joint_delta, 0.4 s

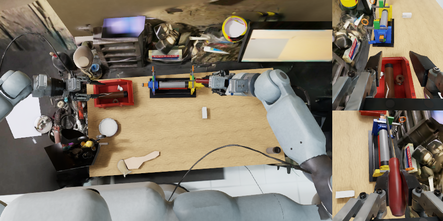R joints -46 8 -9 97 23 9 -48, 423 -321 346, 30 56 -77, 95 -9 31, 20. L joints 8 -34 56 -85 -46 -10 49, 421 60 326, 0 -88 -47, -100 1 -1, 41. Camera 145 -157 1460, 16 -1 -99, -7 -100 0

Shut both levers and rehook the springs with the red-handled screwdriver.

R355415397549587643655480 L500500500500500500500499
